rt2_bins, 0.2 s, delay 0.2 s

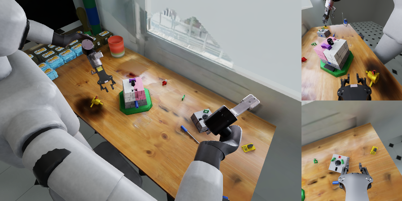R 525 -439 113, 59 -6 -81, -25 -96 -11, 42. L 341 156 60, -14 -76 -64, -98 18 1, 29. Camera 49 -447 735, 45 43 -78, 69 -73 0

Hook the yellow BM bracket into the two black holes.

0 134 106 122 126 137 114 101 128 128 128 128 128 128 150
